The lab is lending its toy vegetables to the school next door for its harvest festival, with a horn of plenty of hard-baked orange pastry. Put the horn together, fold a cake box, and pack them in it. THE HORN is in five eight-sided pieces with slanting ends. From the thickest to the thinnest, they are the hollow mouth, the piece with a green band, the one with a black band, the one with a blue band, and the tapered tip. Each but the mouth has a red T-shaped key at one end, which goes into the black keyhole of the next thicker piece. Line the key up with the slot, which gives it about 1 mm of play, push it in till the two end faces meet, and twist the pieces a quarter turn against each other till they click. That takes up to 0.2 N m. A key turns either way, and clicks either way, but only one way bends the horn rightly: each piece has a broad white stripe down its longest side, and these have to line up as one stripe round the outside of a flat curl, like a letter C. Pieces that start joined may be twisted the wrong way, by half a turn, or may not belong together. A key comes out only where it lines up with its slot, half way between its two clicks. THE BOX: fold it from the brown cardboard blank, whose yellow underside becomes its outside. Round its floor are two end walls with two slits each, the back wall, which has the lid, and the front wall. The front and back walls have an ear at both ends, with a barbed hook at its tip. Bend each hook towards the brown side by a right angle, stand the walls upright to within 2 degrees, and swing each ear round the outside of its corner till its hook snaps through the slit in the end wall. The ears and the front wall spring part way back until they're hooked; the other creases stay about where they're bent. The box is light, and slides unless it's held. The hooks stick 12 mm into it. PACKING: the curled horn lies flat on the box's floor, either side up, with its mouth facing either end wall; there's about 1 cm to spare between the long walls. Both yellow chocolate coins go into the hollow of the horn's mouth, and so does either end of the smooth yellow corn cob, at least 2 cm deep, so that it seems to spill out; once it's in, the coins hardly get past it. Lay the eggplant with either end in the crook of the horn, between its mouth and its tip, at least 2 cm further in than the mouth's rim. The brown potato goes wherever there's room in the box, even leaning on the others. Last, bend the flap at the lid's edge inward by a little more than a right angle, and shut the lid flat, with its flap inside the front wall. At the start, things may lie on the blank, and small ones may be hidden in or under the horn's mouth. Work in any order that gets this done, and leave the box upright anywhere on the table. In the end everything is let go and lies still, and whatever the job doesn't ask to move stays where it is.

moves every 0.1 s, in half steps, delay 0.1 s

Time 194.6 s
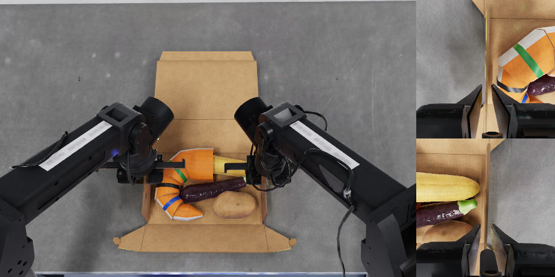C563 R529699323498600499600502500013 L464700324501600500600499500014

R507440515502490510540 L493440518502510491540
R514450520501486514540 L488454523499518486540
R518466529500478520530 L484472534500524480540
R515476536501474526511 L485482540501530475530
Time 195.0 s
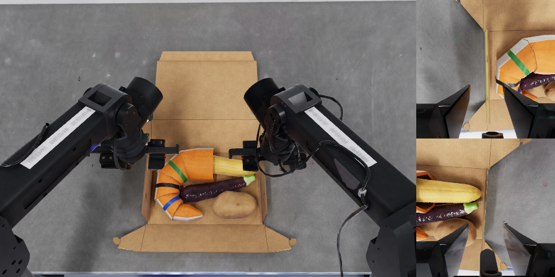C563 R530690328492600502600508505049 L463691329507600502600493494052

R515482542502470530500 L487488545503532473517
R513486544504468530500 L491488549504534471506
R511490545504468532500 L492490551506536468500
R511492545504468532500 L492492551506536468500
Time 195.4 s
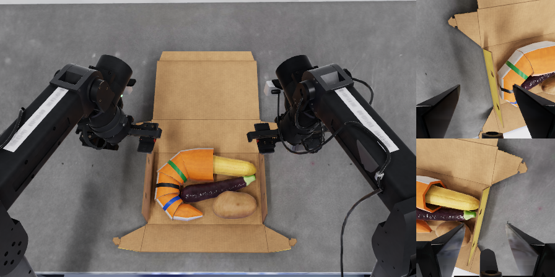C563 R535686337475597502595524521056 L459688338523597501595478478075

R511502545504468532500 L491502549506534468500
R513508542504468532500 L491510547506534468500
R511516543504468532500 L493518546506536468500
R511520543505468534500 L493522546506536468500
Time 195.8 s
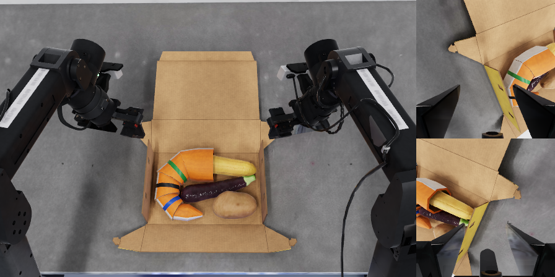C563 R539687346458591499584539538056 L456690348540592499584463460075

R507522537502470532500 L494522542506532468500
R506518529502474528500 L496518533504528471500
R502512522503478524500 L499512527503524475500
R498504511502486518500 L504504511503516483500
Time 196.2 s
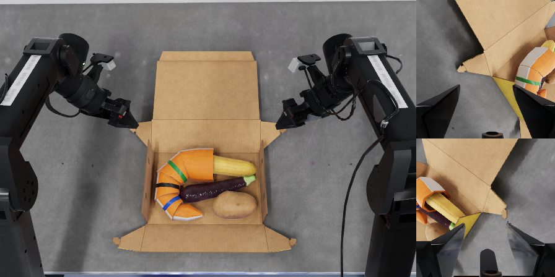C563 R542692355444582493568551552056 L453695358554584493568452445075

R496504509501490516500 L506502509501514485500
R496504509499490515500 L504502511501512485500
R496506509499490515500 L502506512501510485500
R499506506498492513500 L502506508499510486500
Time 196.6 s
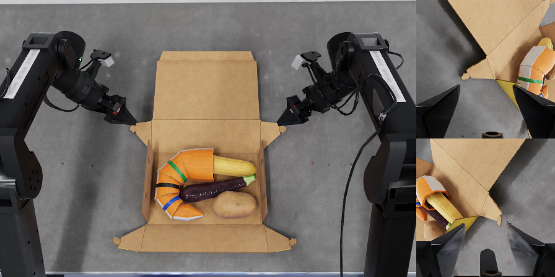C563 R543693358440579490562554557056 L452696361558581491562449440075

R499504506499492515500 L504504509501510485500
R498504509499492515500 L505504507499510486500
R497504507499492515500 L504504507499510486500
R495502503498494511500 L505500503500506488500
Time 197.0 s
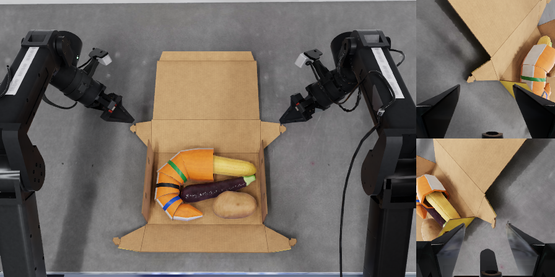C563 R544694360436576488557556560056 L452698363561578489556447436075

R493498497498498509500 L508498498498504492500
R493498495497500507500 L510496498499502494500
R493498495497500507500 L509498496499502494500
R491496498499500506500 L509500496499502494500
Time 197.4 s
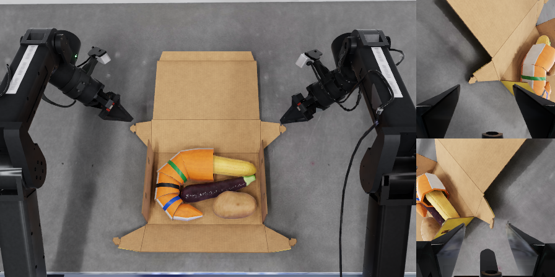C563 R544695360436576487556557560056 L451698363562578488555447436075

R492496500499500506500 L509500496499502494500
R496496499 L508498498
R498496498 L506500499
hold
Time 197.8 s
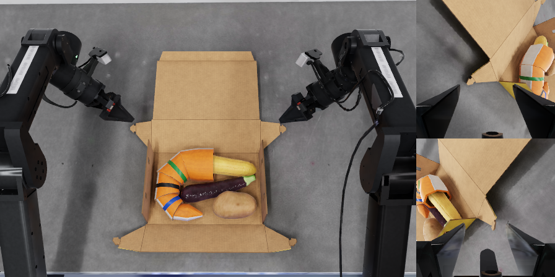C563 R543694360434574487554559560056 L453698363563576487554445436075

hold
hold
hold
R489516496493494493500 L510512498499504504512
R478532494487488486500 L518524498498510511512
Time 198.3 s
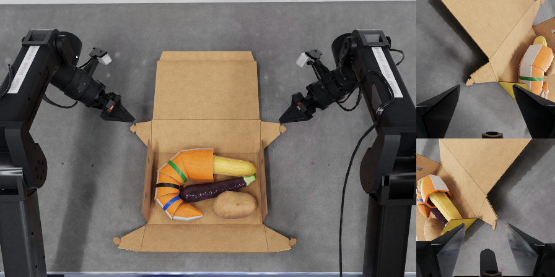C563 R543694360434574487554559560056 L453698363563576487553445436077

R471546487487486484500 L522534496496510513507
R470548484489488486500 L519538494496508513500
R475546487494494491500 L516536497500504510500
R476550491496498493500 L516538497500500508500
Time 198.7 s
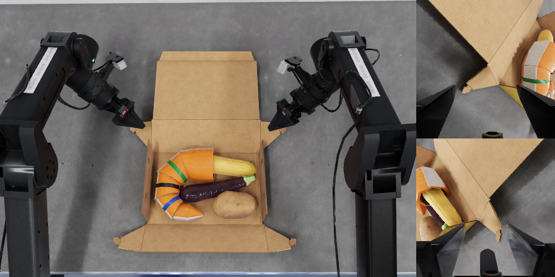C563 R537701358440576476553560560056 L458703362559579482552446433086

R487532496 L510526498
R497510505 L500510502
R501500506 L498500500500498502460
R503498504 L499496496498498502460
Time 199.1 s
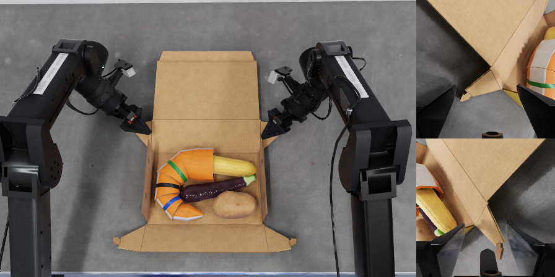C563 R534707356441577474553561559056 L460707361557580481552447433074

R500494502504502497460 L504496489496498503460
R498492498504502497460 L509494484494498501460
R495488495502500498460 L513492481494500501460
R493488493502500500476 L516492480492500500474
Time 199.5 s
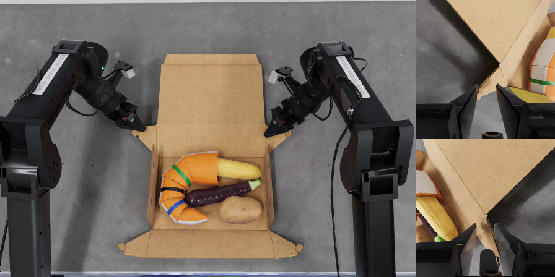C563 R534706356442577475554560559009 L460708360556581480554447434008

R488488492502500500490 L522490477491500498493
R484488493504498499493 L526490476489500498495
R483488495504498501493 L526492476489498498495
R482490500505498503493 L526492476489498496495
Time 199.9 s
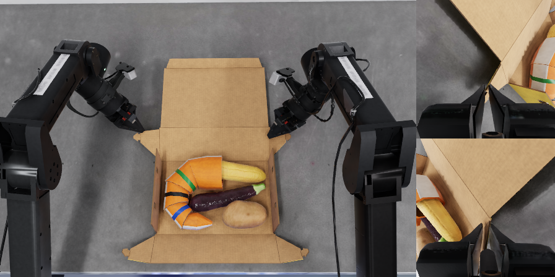C563 R535705354443578475556560557007 L460707358555581478555446436006

R480492502505498503493 L525492481491500496495
R478492504505498505493 L524494485493500493496
R480488500519496504493 L523492481507500495496
R479484496533496504493 L524488477521500494496
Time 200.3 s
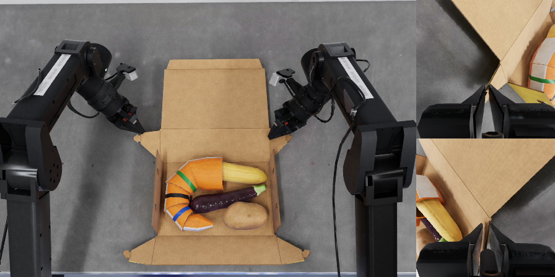C563 R535705352443579476557559558007 L460706356554581479555447436006

R479482498544496504493 L525488481531500494496
R480484504548496505493 L524490487537502493496
R478488504548494505493 L524494487537502493496
R478490502547494503493 L524498485535502493496
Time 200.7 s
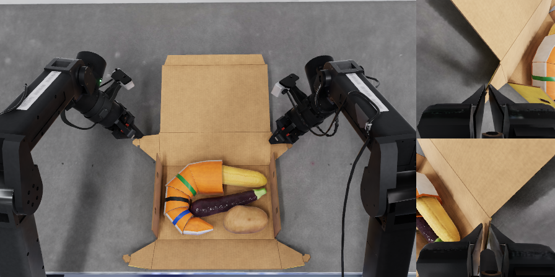C563 R535703349444583495557543569007 L461703353555583498555462425006

R478490502547494503493 L524502485536502495496
R478494500547494503493 L522506485534502497496
R477496498545492503493 L521508484534502497496
R479498496545492501493 L521512484534502497496
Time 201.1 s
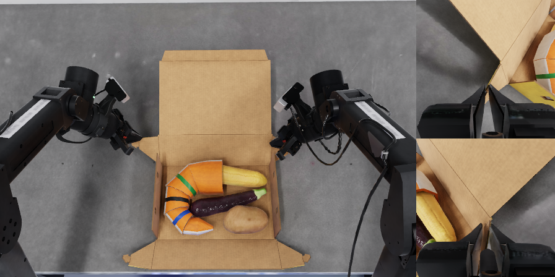C563 R535701348445582514558526577008 L461701352556581516555479419006

R478500494543492502492 L523514481534502497496
R478500492543492502492 L522514479535502499496
R477502488543490500491 L522516475533502500496
R478506484541490500491 L521518473532504498496
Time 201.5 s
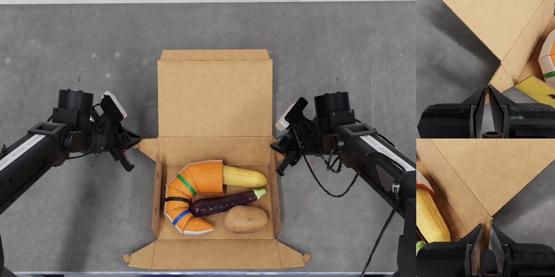C563 R535700346445575538559502581010 L460699351556573540556504417006

R477506486526490499490 L522520475516504497496
R476508484524488499490 L522522475514506497496
R478512480528488498490 L522524469518506498496
R478512480524488499490 L522524469512506500495
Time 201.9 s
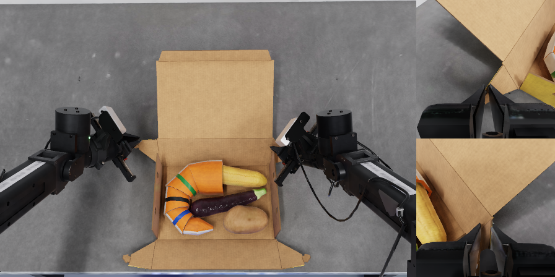C563 R536699345446566552560487579012 L461698351556563554556520420006

R478514480524488497490 L522526467512506500495
R477518476528488496490 L521530461516506499495
R477518478522486496490 L521528461510508498495
R478518482511486494490 L522530465496508499495
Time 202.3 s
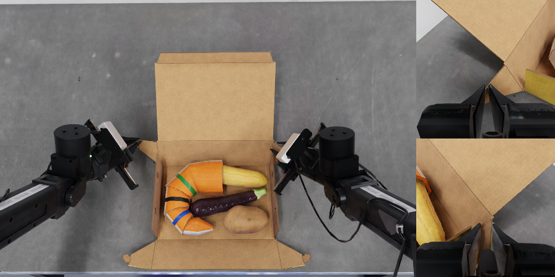C563 R536699344446557562560474576013 L461697350554552566557534426006

R478520482503486493490 L522532465485510499495
R478522482501486494490 L522532465484510499496
R478522482499486494490 L522532465483510497496
R478522482498486492490 L522534465483510497496
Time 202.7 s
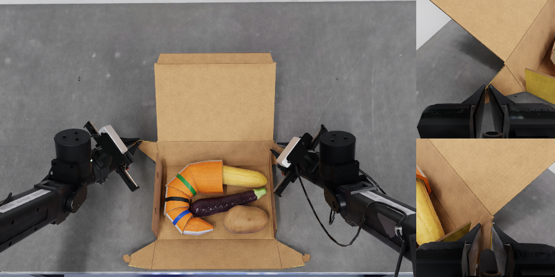C563 R536699344446556563560473575013 L461697351554552567557535426006

R478522482498486492490 L522532465483510497496
R478522482498486492490 L522532465483510497496
R478522482498486492490 L521532463483510497496
R485516489499490496490 L515524473487508498496
R493510495500496498490 L511518482492506500496
R500506500500498498514 L506510491494502499525
R505502505500500500512 L500504500498500500525
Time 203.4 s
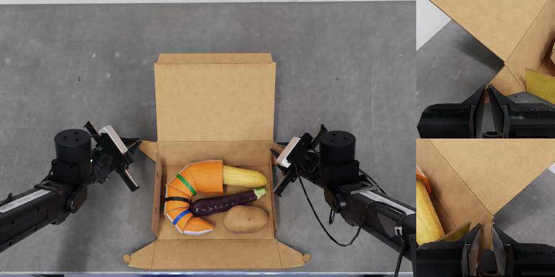C563 R535699344446556563560473575013 L461698350554552567557536426009

R505504503498500498509 L500504498500500500518
R506504501 L495496503
R511498496485504499500 L491492504492506500500
R517494493471506500500 L490488500480516502500
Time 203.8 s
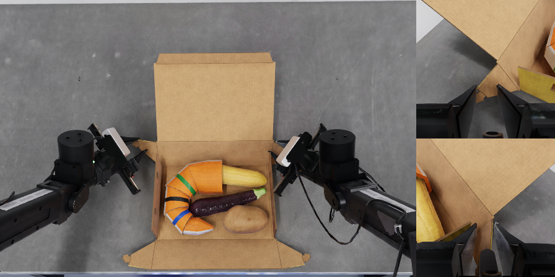C563 R535699344445558560559475577023 L462699349556555562554532422029

R516492489464508501500 L489488496474522501500
R518494486462508502500 L494492489472526502500
R516498487461510500500 L496496489470526502507
R514498489461510500500 L498496488470526502507
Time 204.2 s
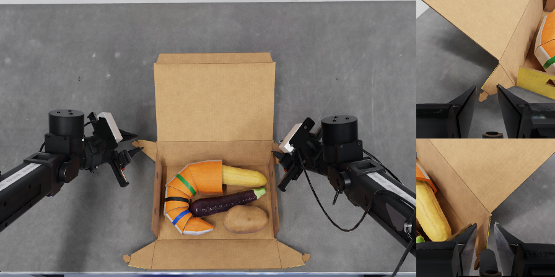C563 R537696343447570548561492579023 L461698349564564542541518410032

R512504489461510500500 L500498490470528502500
R512506487459510500500 L502500491470528502500
R512504489459510500500 L502502491472528502500
R512504489459510500500 L502502491471526500500
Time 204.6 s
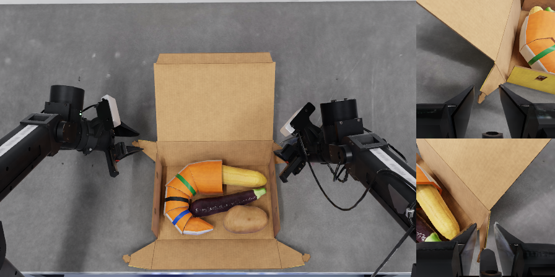C563 R538696341448579532564511576023 L462698348569571517524500403035

R512504489461510500500 L502500491469526500500
R512504487461508498500 L502500491469528500500
R511504492473506499500 L504500489470528502500
R509504492485504499500 L504500487470528502500
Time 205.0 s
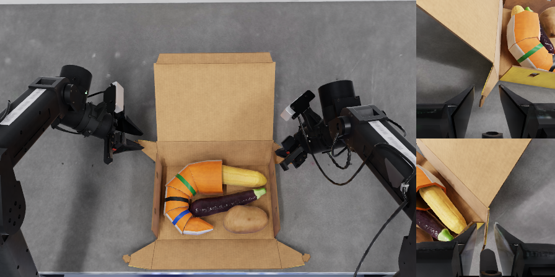C563 R539696340449584517567526570023 L463699348569572492507482402035

R505504497496504499500 L504498487470528502500
R505502503 L503498485467528500500
R507502503 L499498484478518502500
R507502505 L497500484488508502500
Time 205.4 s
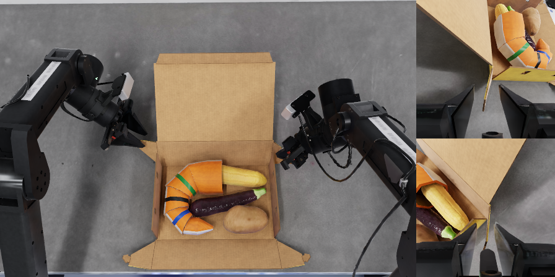C563 R539696339449585515567528569023 L465699347567568469492465407035

R505502503 L496498493
R505502503 L495500497
R504502501 L495500497
R504502501 L495502497
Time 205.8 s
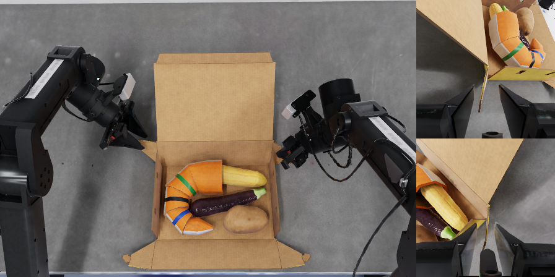C563 R539696340449585516568528568023 L465699346566568468491465407035

L497502496
hold
hold
hold
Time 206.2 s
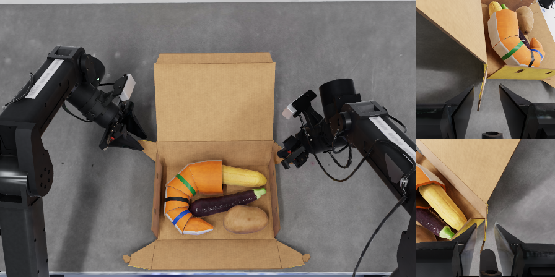C563 R539696340450585516568527568023 L464699346566568467491464407035

hold
R495510505 L511510496500506498500
R489522508502502500500 L525520491501514496500
R485530509 L536530485501514496500
R484528509 L536530485501508496500
R489516508 L523518493
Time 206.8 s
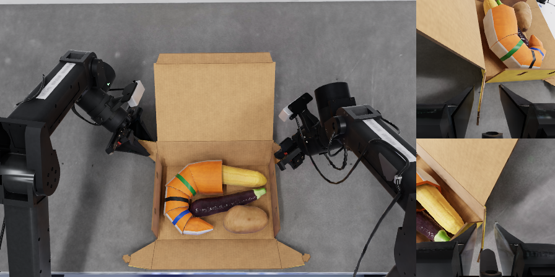C563 R538701341450585517569527568023 L469704343564567462484464408035

R495508503 L511504502
R498502500 L505496503
R498502500500500500476 L504496501500498498465
R498500500502500500476 L504496501500498498465
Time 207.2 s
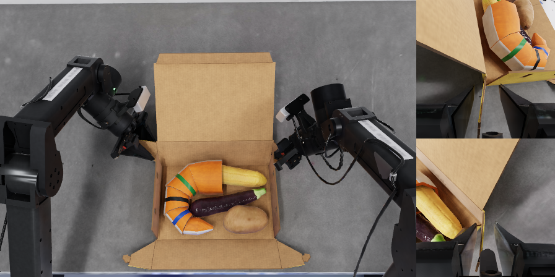C563 R537702342450585517569527567011 L470705343563568463483465408022

R498500500500500500489 L505496503500498498479
L504496501
R504502501 L504496499
L504496499
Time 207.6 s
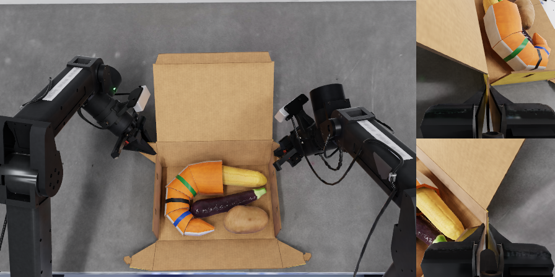C563 R537701342449585517568527568002 L470705343564568463484465408003

L504496501
L504496501
L504496499
L502496500
R502502498508498498498 L504496497508488500499
R501500494514496499498 L503494493515476505499
R503500493520494500498 L503494495520468506499
R505502493520492500498 L504496501522466508499
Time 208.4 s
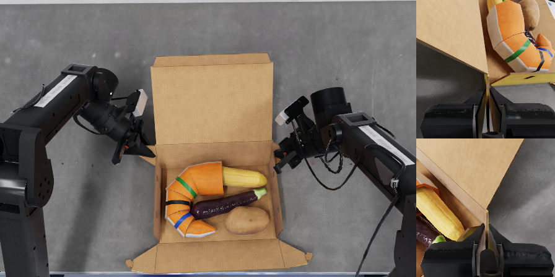C563 R536701341449583521567524570002 L470704341565571472494469405003

R503502493520492500498 L505496503524466505499
R503502493520492498498 L505496503524466505499
R505502493520494498498 L505498505523464504499
R505502493520494498498 L505498507523464504499
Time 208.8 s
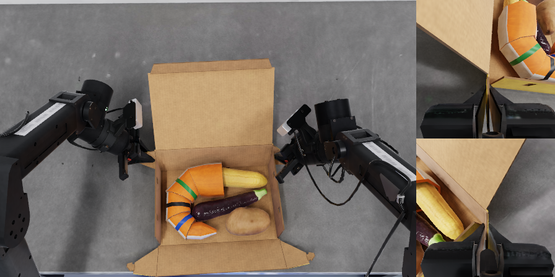C563 R536701340446579529564516575002 L469704339564577495515480403003

R505502493522494498498 L504496507525464501499
R505502493522492498498 L504496507525464501499
R505502493522492496498 L504496507524464499499
R503502493520492496498 L504496507524462499499
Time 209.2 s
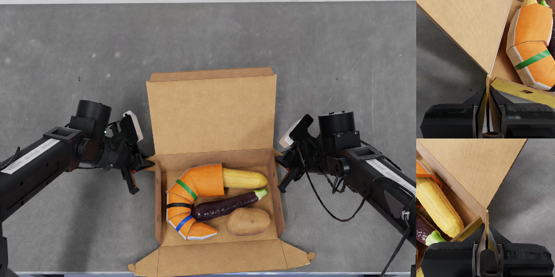C563 R536701338445574537561506579002 L469704337560577521539494408003

R503502495513492495498 L502496512518462500499
R504502499509492496498 L503494514512462500499
R504500499505494495498 L501494514510476500499
R502500500505496495498 L501494516508488500499
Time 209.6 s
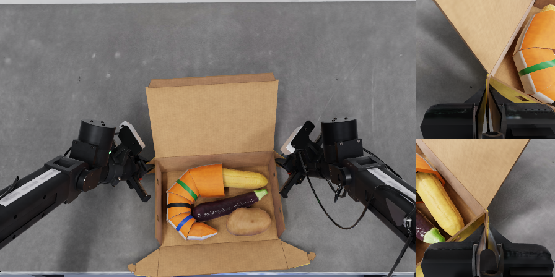C563 R537701337444573539559502581002 L469704337554576536557499418003

R504502499503498495498 L501494516508496500499
R504500501 L499494516508496500499
R504500501 L499494516508496500499
R504502501 L499494516508496500499
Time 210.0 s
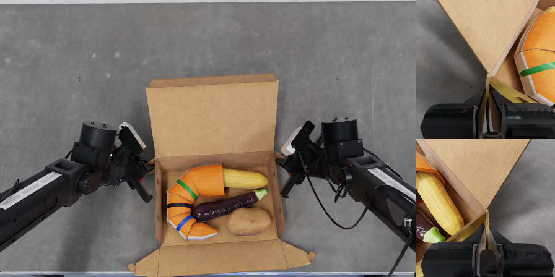C563 R537701337444573539558501581002 L469704337554576537557499418003

L501494514508498500499
L500494512508498500499
L498494511506498501499
L498494509
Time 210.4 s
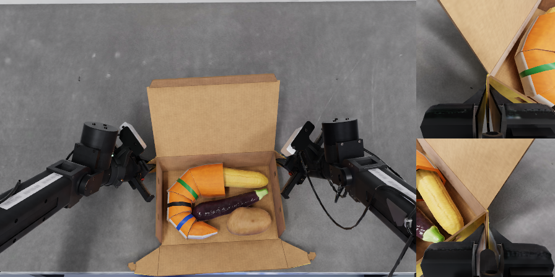C563 R537701338444573540558499582002 L470704337554575538558500418003

L498496509
L497496507
L497496507
L497498505
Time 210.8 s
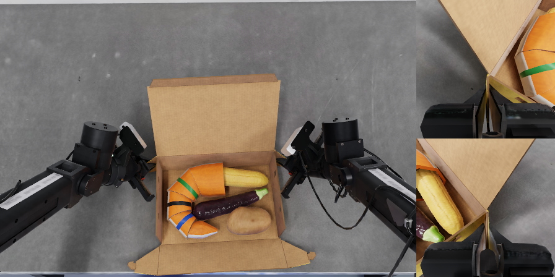C563 R537701338445573540558499582002 L470704338554575539558501418003

L497498505
L497498505
L499498504
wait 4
R500500498500500500514 L498498500502500500514
R500500498498500500514 L498498500500500500514
R495498497499498504510 L499502496498500500511
R485488499500496512500 L500516482490502500500
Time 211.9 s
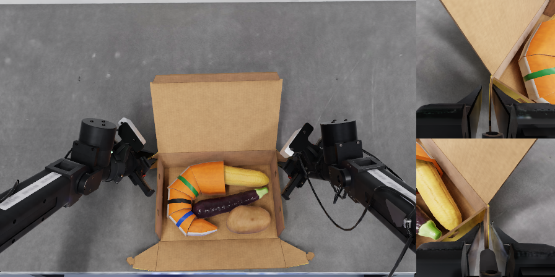C563 R539703337449576541559497581014 L469701341553572544559505419015

R486488501502496512500 L500518482490502500500
R490490502502498508500 L501514484492502500500
R490492500501498506500 L502508489
R494494499 L501504494
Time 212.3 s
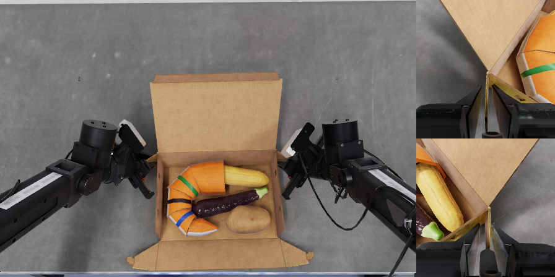C563 R538702337446574540558498581014 L469703339554574541558503419016

R494494501 L501502496
R506470491 L487476486498500500500
R520448480498498502500 L473448477496500503500
R527446474495502495500 L467442478493498507505
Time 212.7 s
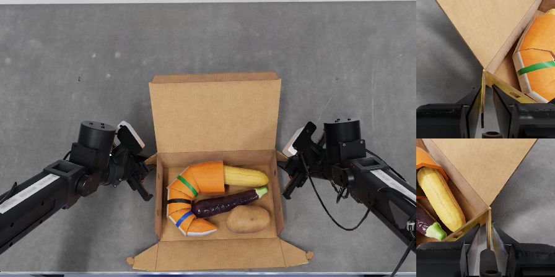C563 R538696336443572541558499582014 L467699337554574540558501419016

R532462475489506488500 L469456480489496515505
R530482478480512480505 L474480481480494524500
R527492484476516474505 L475490487477490529500
R526502487474518471500 L479498488474490534500
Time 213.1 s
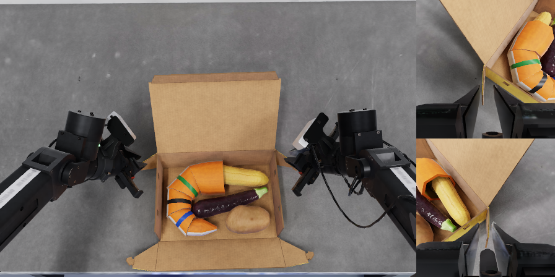C563 R542689334450578537561501579018 L464692334544583533560500420020

R524506487472520471500 L479500488472488534500
R524508487469522469500 L479498488472486534500
R526506487469522469500 L477498488472486534500
R525506485471522469500 L482500491482490524500
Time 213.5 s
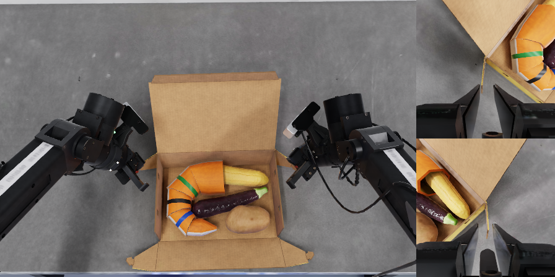C563 R543688333465589528569504573019 L461691332525595520565499424020

R527506484471520469500 L484502493492496512500
R524506487479514478500 L489500498
R520508490489508486500 L495498503
R517508493496504489500 L495498503
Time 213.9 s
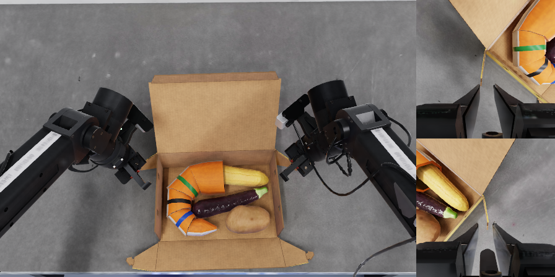C563 R544688332476595520574505567019 L460692330521596516566498425020

R515506495498504490500 L495498503
R515506495498502490500 L495498503
R516506497498502492500 L496498503
R512504498499502494500
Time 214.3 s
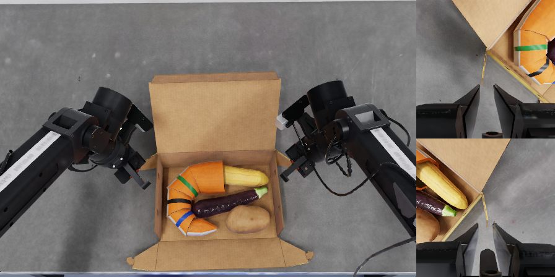C563 R545688332478596520575503566019 L460691331520596517567499425020

R505502497
R504502497
hold
hold
